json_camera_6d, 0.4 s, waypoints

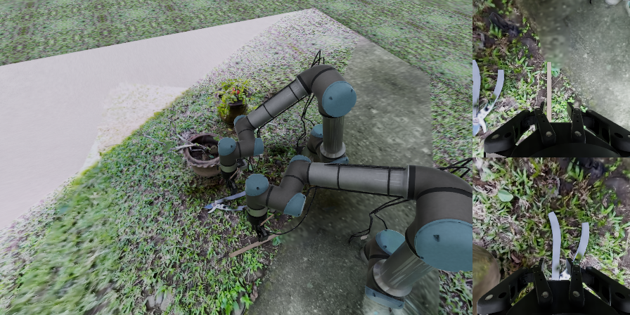R -28 163 1224, 4 70 71, 37 65 -66, 54. L 87 311 986, 7 74 67, 40 60 -70, 54. Camera 1130, 0 -63 -78
{"right": {"position": [-0.028, 0.163, 1.224], "rotation": [0.928, -0.290, 0.235, 0.372, 0.652, -0.661], "gripper": 0.054}, "left": {"position": [0.087, 0.311, 0.986], "rotation": [0.914, -0.317, 0.254, 0.400, 0.595, -0.697], "gripper": 0.054}}

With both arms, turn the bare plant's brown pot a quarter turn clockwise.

{"right": {"position": [-0.102, 0.012, 1.141], "rotation": [0.898, -0.331, 0.290, 0.440, 0.650, -0.619], "gripper": 0.054}, "left": {"position": [0.087, 0.311, 0.986], "rotation": [0.914, -0.317, 0.254, 0.400, 0.595, -0.697], "gripper": 0.054}}
